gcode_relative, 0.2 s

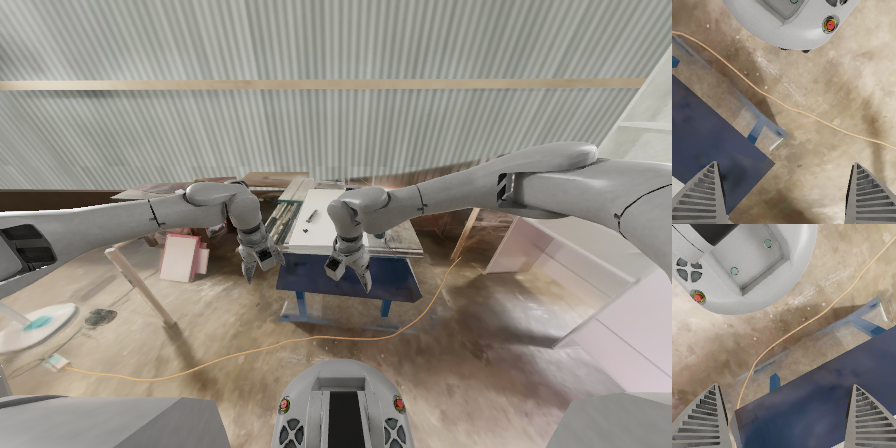R 344 -33 142, 22 -9 -97, 60 80 6, 119. L 378 275 147, 23 7 -97, -60 80 -8, 119. Base. Camera -114 24 674, 84 0 -55, 0 -100 0

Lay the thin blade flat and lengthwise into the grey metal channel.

T1 G91 G1 X3.4 Y6.1 Z8.2 A-1.0 B-0.5 C1.9 S119.1
T2 G91 G1 X-4.8 Y3.7 Z-0.9 A1.8 B0.7 C-1.9 S118.7
